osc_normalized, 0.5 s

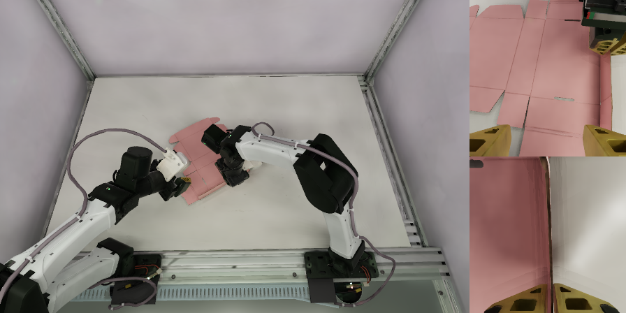R 263 6 29, 4 9 -100, -85 -52 -8, 1. L 244 147 113, 52 -55 -65, -77 -63 -9, 44. Camera -112 -5 852, 49 -1 -87, -2 -100 0

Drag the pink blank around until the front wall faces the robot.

[0.005, -0.066, -0.029, -0.032, 0.064, -0.125, 1.00, -0.056, -0.181, 0.004, 0.050, 0.129, -0.306, 0.22]
